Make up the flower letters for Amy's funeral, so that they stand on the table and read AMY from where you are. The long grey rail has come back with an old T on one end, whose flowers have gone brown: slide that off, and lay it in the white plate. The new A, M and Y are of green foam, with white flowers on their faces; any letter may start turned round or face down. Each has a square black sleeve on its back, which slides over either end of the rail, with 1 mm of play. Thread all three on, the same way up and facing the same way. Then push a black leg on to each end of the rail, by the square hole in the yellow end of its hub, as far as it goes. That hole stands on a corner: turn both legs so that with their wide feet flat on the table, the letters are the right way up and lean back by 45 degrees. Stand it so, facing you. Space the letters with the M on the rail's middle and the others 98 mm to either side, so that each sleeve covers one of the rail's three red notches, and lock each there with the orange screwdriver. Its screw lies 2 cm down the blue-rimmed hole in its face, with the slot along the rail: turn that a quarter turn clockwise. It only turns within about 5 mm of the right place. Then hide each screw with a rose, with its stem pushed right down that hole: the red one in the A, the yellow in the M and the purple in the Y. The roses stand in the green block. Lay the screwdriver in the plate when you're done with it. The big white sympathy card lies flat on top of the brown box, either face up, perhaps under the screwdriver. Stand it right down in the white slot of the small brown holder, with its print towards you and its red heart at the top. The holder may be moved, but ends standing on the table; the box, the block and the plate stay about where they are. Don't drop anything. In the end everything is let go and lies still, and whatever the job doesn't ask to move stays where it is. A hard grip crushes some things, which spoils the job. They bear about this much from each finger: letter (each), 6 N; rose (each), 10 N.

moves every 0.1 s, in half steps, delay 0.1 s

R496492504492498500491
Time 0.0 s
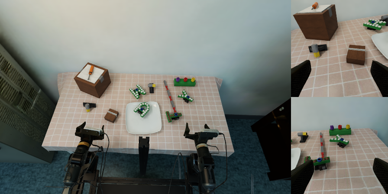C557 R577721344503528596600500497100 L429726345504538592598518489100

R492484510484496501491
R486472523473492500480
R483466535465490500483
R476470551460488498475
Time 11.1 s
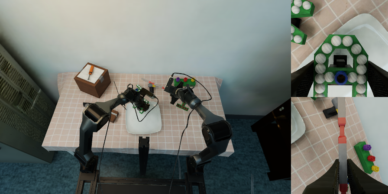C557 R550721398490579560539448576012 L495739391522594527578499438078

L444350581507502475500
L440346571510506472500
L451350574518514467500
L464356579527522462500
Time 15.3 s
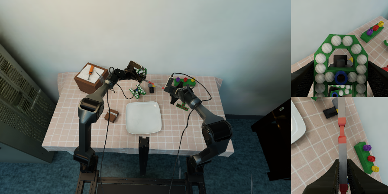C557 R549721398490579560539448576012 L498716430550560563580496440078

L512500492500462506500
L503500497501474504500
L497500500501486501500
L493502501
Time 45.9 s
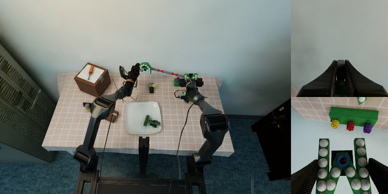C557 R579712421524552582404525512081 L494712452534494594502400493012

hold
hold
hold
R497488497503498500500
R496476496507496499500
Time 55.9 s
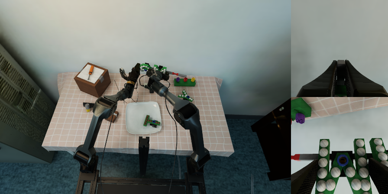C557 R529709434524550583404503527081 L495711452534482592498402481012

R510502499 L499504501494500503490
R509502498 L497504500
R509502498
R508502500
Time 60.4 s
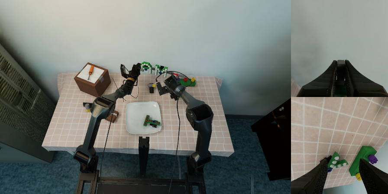C557 R559735401516596523495478597046 L495717456536510593506401508012

R614528483474596575500 L482528516454502515490
R629510499485588573500 L477528507454500515490
R630496506494580571500 L473526500454500515490
R600490509503560557500 L466522493454498515490
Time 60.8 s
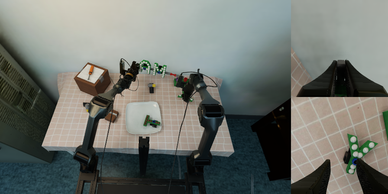C557 R579737399490598515546492588043 L492722457535533588513406530012

R575488510506544546500 L462518488454496515490
R534494510504524529500 L460514483460496515490
R507500507501508516500 L460512480464494514490
R491504505500500508500 L467508482470496511490
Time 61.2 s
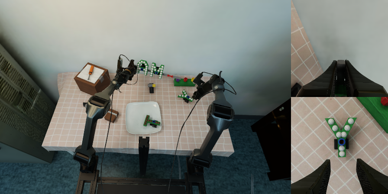C557 R589735400477595521564498576043 L485724453529556578520417553012

R490504504498498507500 L470506484476496509490
R490504504 L478504490484498506490
R490506504 L486502497493498504490
R491504502 L493500498
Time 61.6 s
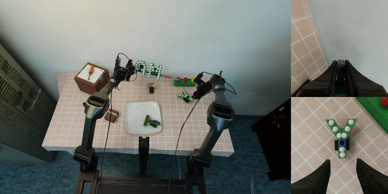C557 R588736400475595520564500577043 L483725451526563573521422559012

R494502503 L494498500
L496498501
L496500501
L496500501
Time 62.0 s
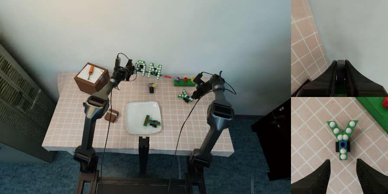C557 R588736400474594520564501577043 L483725451526563573521422559012

hold
hold
hold
hold
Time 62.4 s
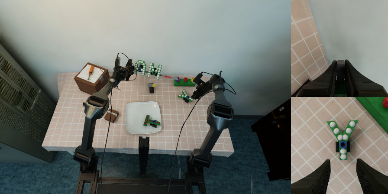C557 R588736400474594520564501577043 L482725451526563573521422559012

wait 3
R494524508
R487548515500500497500
R483566520
R481574523
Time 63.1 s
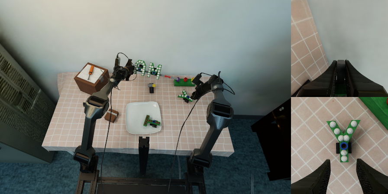C557 R586741401474595519563502577043 L482725451526563573521422559012

R483564520
R486554518
R491540514503500500491
R494530511503500500491
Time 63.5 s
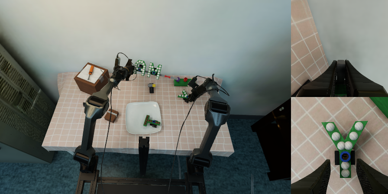C557 R583751404474595518563502577038 L482725451526563573521422559012

R497518506
R498510504
R499506501503500497484
R499504501503500497484
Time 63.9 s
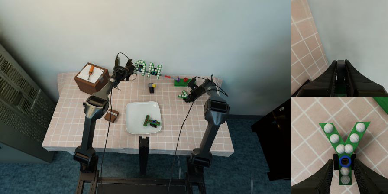C557 R583753404474595519563502578026 L482725451526563573521422559012

R499504501501500499493
hold
hold
hold
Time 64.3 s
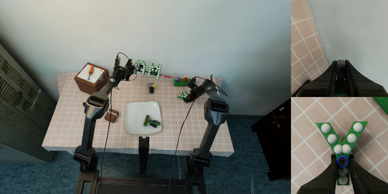C557 R583753404474595519563501578020 L482725451526563573521422559012

hold
hold
hold
hold
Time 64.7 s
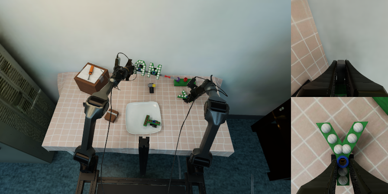C557 R582753405474595519563501578020 L482725451526563573521422559012

R500480503501502499500
R500458506501504499500
R493456528514528501500
R489456550527552500500
R487462569541572503500
R488466576548580508500
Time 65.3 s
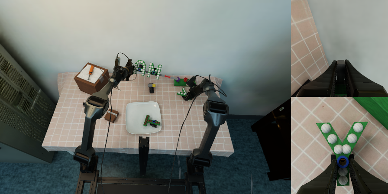C557 R579750411483591537582492557020 L482725451526563573521422559012

R490456569555580515500
R491444565560580521500
R493428552565574530500
R494416544569570534500
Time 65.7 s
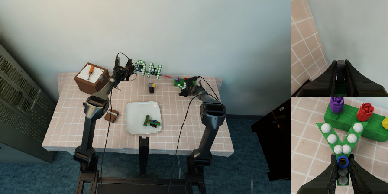C557 R576747419496578563598490519020 L482725451526563573521422559012

R496402528572562537500
R496392517576558545500
R493386504574546546500
R493386495573538544500
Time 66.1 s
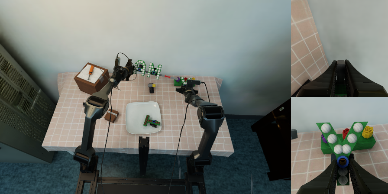C557 R574735422508551586598510485020 L482725451526563573521422559012

R483406499555524534500
R474426504539514522500
R483450508522508512500
R493464507514504506500
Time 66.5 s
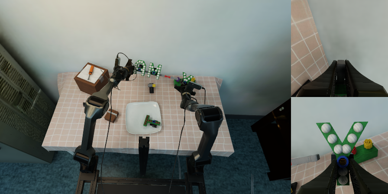C557 R570726422511532594594527479020 L482725451526563573521422559012

R503470506511502503500
R505472506510502502500
R505472506508502500500
R504472507508502500500
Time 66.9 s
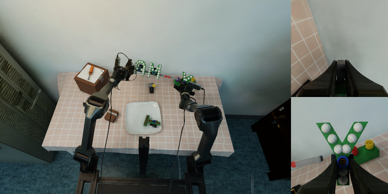C557 R570726422512531594593528479020 L482725451526563573521422559012

R504476507507500502500
R503480506
R500486506
R498492504
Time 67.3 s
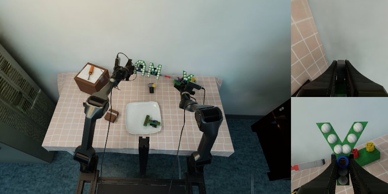C557 R570723423512529595593530479020 L482725451526563573521422559012

R500496503
hold
hold
hold
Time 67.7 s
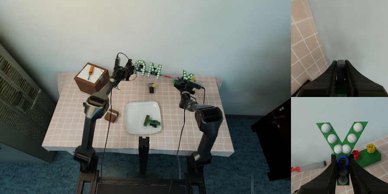C557 R570723423512529595593530480020 L482725451526563573521422559012

hold
R494504505
R488508511497498500500
R487510509
R488516505
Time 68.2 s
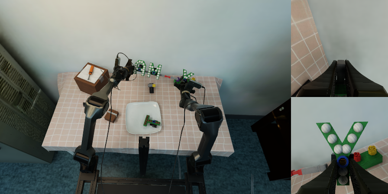C557 R569720425511526596593531481020 L482725451526563573521422559012

R484522501493498498500
R480524502493498498500
R480524502493500501500
R483524502493500501500
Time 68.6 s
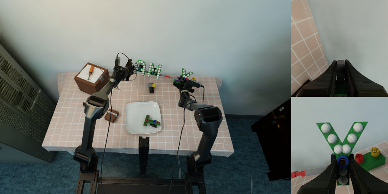C557 R567720425511526596593530481020 L482725451526563573521422559012

R489522499493500501500
R490520498493500498500
R492514497493498498500
R492510497493498498500
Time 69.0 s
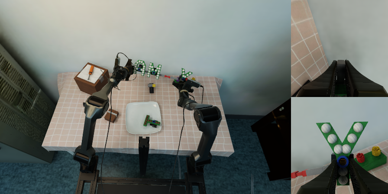C557 R567720425511527596593530480020 L482725451526563573521422559012

R490506495493498501500
R490500495494498500500
R486500497493500493500
R483502499492502485500
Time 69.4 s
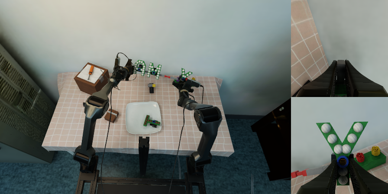C557 R567720425513528595594527480020 L482725451525563573521422559012

R479504500488504475500
R476508500486504467500
R472510502483504464500
R469514501483502464500
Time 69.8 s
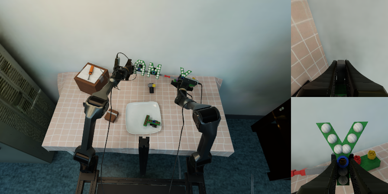C557 R566718426520529594596512476020 L481725452525563573521422560012

R474518502488500475500
R480520499491498487500 L503502497
R482520498493498495500 L503502497
R483520499493496498500 L503500497
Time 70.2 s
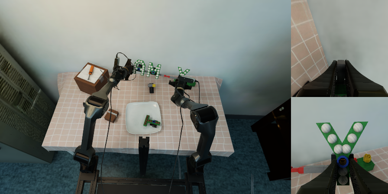C557 R565718426524530592597501474020 L481725452525563573521422559012

R483520499494496500500 L503500497
R483518499 L503500497
R485518498 L503502497
R486514499 L504500499
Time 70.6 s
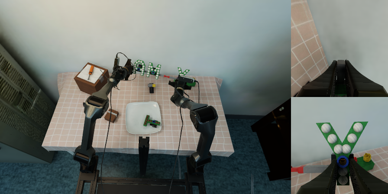C557 R565719426524530592597501474020 L480725452525563573522423560012

R489508499 L506498497
R492506500 L507496499
R492504500 L507496499
R492502500 L507496499
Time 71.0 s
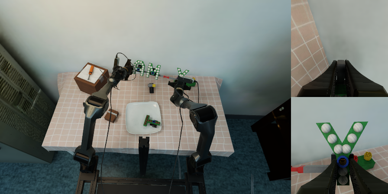C557 R564720426524531592597501474020 L480725452524564573522423560012

R492502500 L507496499
R492502500 L507496499
R494502500 L507496499
R494502500 L507496499
R494502500 L507496499
R494502500 L507496499
R494502500 L504496499
R496502498 L504496499
R497500500 L504498499
L504498499
L504498499
L504498499
L504498499
L504498499
L504498499
L503498500
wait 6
R509500498
R522502494
R530502491
R539502489
R534500490
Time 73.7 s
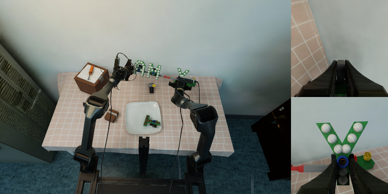C557 R566720425522531592597500477020 L482725451525564573522423560012

R527498494 L493498504
R523496495 L488498505
R523496495501506501500 L488498505
R523496495501506501500 L490498504
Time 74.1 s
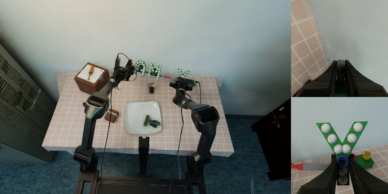C557 R566721425521532592597500477020 L482725451526564573522423560012

R523496495 L490498504
R521496497 L490498504
R520494498501506499500 L490498504
R521492500503506497500 L486502505
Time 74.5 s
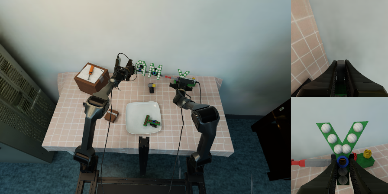C557 R566721424520533592598501478020 L483725451526563573521423560012

R520494501503506497500 L483502505
R516496499503506497500 L486502505
R516496499503506497500 L487502504
R514496501 L489502502
R510494502 L489502502
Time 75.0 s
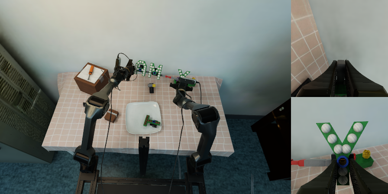C557 R567721424522532592597500477020 L483725451526563573520422560012

R507496502 L493504501
L496504498
hold
L499504499
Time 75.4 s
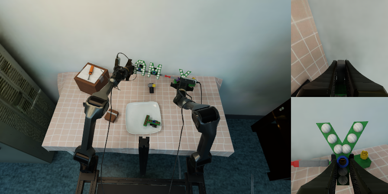C557 R568721424523532592597500476020 L482725451526563573521422559012

L499504499
L500504497
L499504499
L499504499
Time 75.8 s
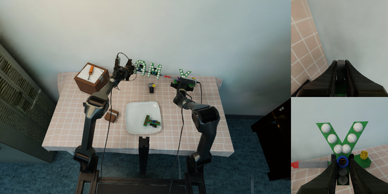C557 R568721424523532592597500476020 L482724451526563573521422559012

L500504497
L499504499
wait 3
R503506500502496511500
R506510500506494522500
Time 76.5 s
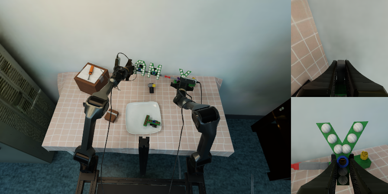C557 R569720424522531593597503475020 L482725451526563573521422559012

R507520499511492536500
R503530497511486544500
R497532497508486541500
R492528497507488534500
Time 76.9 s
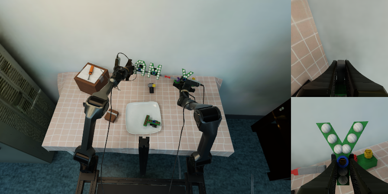C557 R570722425513528595595525480020 L482725451526563573522422559012

R492520497503492519500
R493512495500494508500
R496510496
R496510496
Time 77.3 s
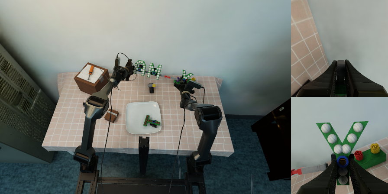C557 R569723425508527596593533483020 L482725451526563573522422559012

R496510496
R496510496
R497510494
R499508496
